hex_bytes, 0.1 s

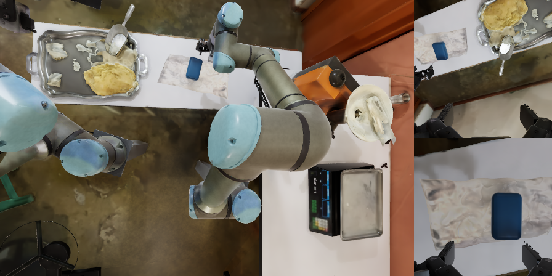R 169 857 399, -3 100 3, -97 -4 23, 88. L -199 428 315, 17 87 45, -94 1 34, 88. Camera 1051, 18 98 2, 98 -18 0

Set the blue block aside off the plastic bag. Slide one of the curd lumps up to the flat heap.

84888B8B18158127FC000800800800800800800000
